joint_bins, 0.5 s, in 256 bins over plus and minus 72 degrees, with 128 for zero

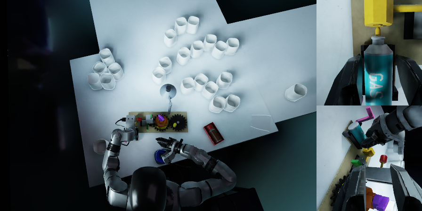R joints -28 -66 40 -32 -17 -9 19, 234 -21 152, 36 83 -42, 39 27 88, 27. L joints -44 30 -13 10 -105 73 80, 321 125 38, 38 -1 -93, -1 -100 1, 39. Camera 77 -22 1150, 33 0 -94, -1 -100 0

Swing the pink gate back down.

128 128 128 128 128 128 128 84 128 128 128 128 128 128 128 0
